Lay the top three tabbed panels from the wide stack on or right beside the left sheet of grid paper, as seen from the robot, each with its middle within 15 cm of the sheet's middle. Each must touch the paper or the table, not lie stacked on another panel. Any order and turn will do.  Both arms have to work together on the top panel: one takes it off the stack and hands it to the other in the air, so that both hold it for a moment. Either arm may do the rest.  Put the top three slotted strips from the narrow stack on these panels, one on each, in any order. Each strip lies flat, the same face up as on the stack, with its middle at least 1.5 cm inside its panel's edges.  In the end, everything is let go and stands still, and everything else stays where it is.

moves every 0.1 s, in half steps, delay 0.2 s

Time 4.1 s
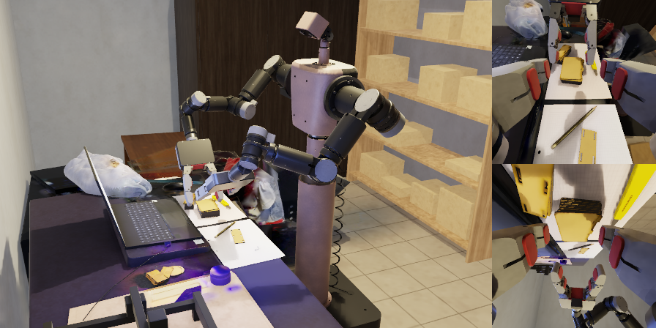C520 R460704701523571433595499531105e486632803 L470688681469557576593501537106e559638612

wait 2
R501498496500500500493
R502496494500500500493
R501498496500500500493
R500500500500500500493
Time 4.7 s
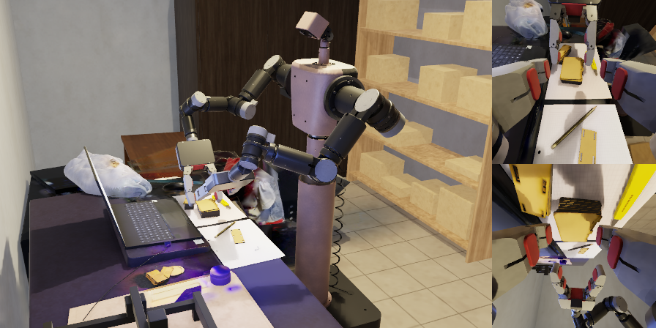C520 R460704700523571433595498532095e486632803 L470688681469557576593501537106e559638612

hold
hold
hold
hold
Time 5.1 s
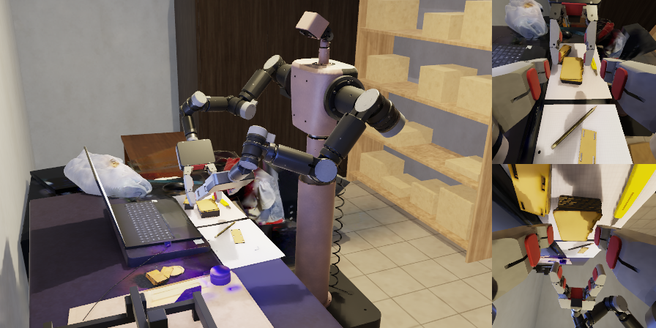C520 R460704700523571433595498531088e486632802 L470688681469557576593501537106e559638612

R500500500500500500478
R500500500500500500478
hold
R500500500500500500507
hold
